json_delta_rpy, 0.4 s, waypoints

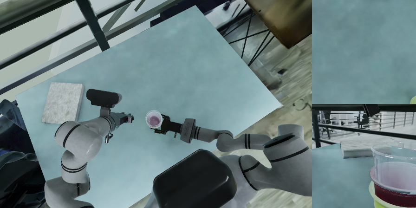R 284 -56 53, 70 61 -37, 66 -75 3, 56. L 352 47 200, 23 -31 -92, -68 -73 8, 24. Camera 167 14 855, 24 -14 -96, -52 -86 0

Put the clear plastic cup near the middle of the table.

{"right": {"position": {"x": -1.5, "y": 1.0, "z": -12.9}, "rotation": {"roll": 2.3, "pitch": -0.4, "yaw": -1.9}, "grip": 0.82}, "left": {"position": {"x": -22.6, "y": -41.4, "z": 1.4}, "rotation": {"roll": 1.4, "pitch": 4.0, "yaw": -4.6}, "grip": 0.37}}
